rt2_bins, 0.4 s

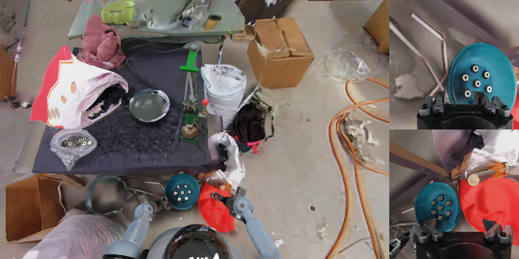R 342 -111 -155, 28 35 -89, -28 -86 -42, 88. L 333 225 -342, 41 -22 -88, 48 -77 42, 51. Camera 66 15 1181, 48 3 -88, 9 -100 1

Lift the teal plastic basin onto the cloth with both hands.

0 107 149 49 128 133 128 93 128 124 102 121 142 134 130
